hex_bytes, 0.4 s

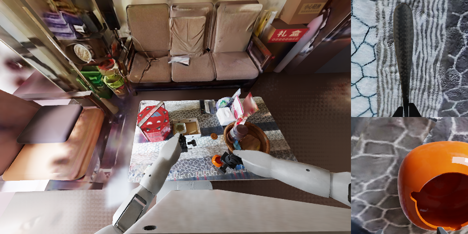R 354 898 139, 1 100 1, -71 0 71, 36. L 47 885 234, 18 98 -6, 14 -8 -99, 4. Base. Camera 997, -2 86 52, 100 2 0

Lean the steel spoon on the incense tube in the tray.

80080080080080080094E8FF5DB7EA7E17EC7FFFFF800800800
